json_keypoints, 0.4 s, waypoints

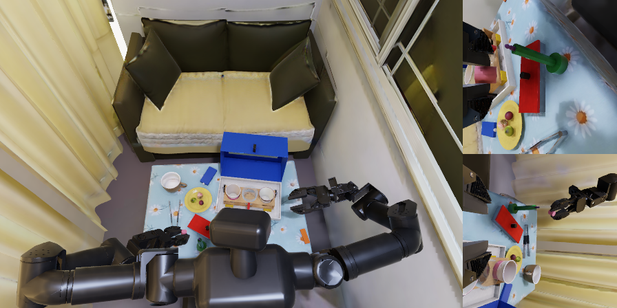R 330 -248 252, -4 95 -32, 100 4 1, 36. L 237 230 188, 41 -55 -73, 66 73 -17, 23. Camera -143 45 1392, 54 -3 -84, -5 -100 1
{"right": {"points": [335.3, -361.2, 290.1, 302.6, -248.8, 251.7, 358.2, -246.3, 252.1]}, "left": {"points": [187.0, 296.0, 275.1, 250.7, 245.7, 184.1, 222.4, 214.7, 191.5]}}

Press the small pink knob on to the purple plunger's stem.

{"right": {"points": [335.5, -361.2, 290.1, 302.7, -248.8, 251.8, 358.6, -246.3, 252.2]}, "left": {"points": [164.9, 275.3, 238.8, 233.6, 193.5, 182.2, 209.9, 177.3, 184.2]}}
